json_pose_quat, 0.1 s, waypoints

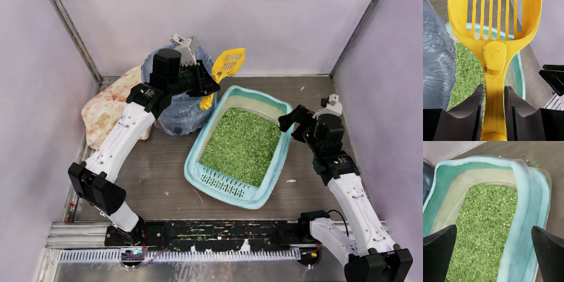R 320 -250 249, 93 9 -36, -9 -89 -44, 87. L 388 18 360, 62 -69 -37, -45 -70 55, 21. Camera -154 28 978, 49 0 -87, -1 -100 0
{"right": {"position": [0.320, -0.250, 0.249], "rotation": [0.165, -0.809, 0.163, -0.540], "gripper": 0.087}, "left": {"position": [0.388, 0.018, 0.360], "rotation": [0.378, 0.823, -0.085, 0.415], "gripper": 0.021}}

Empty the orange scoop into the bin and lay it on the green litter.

{"right": {"position": [0.320, -0.250, 0.250], "rotation": [0.165, -0.809, 0.164, -0.541]}, "left": {"position": [0.364, -0.038, 0.269], "rotation": [0.216, 0.774, -0.286, 0.521], "gripper": 0.000}}
